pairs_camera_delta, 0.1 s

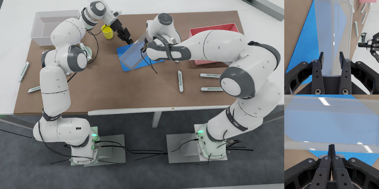R 17 -291 1096, -27 15 95, 60 -75 28, 0. L -82 -356 1160, 64 68 34, 42 6 -90, 40. Camera 1026, -2 -37 -93

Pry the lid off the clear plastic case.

R: position x=+7 y=+8 z=+9 rotation rx=+0.5 ry=+0.0 rz=+2.8 grip=-1 | L: position x=+5 y=+2 z=+1 rotation rx=-1.6 ry=-0.6 rz=-0.2 grip=+1
